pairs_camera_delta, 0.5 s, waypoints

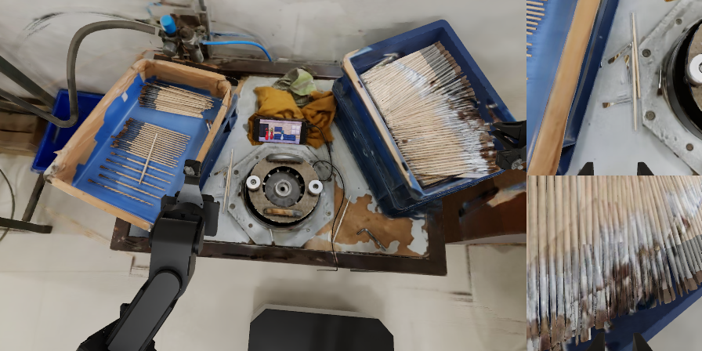R 465 -91 619, -30 -40 87, -21 -86 -47, 14. L -131 48 645, 1 -29 96, 99 13 3, 20. Base. Camera 886, 1 -29 -96

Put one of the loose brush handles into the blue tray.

R: position x=+0 y=+0 z=+0 grip=+1 | L: position x=+34 y=+20 z=+28 rotation rx=-0.3 ry=+0.5 rz=-1.9 grip=+1 | base forward=+0 left=+0 turn_left=+0.0
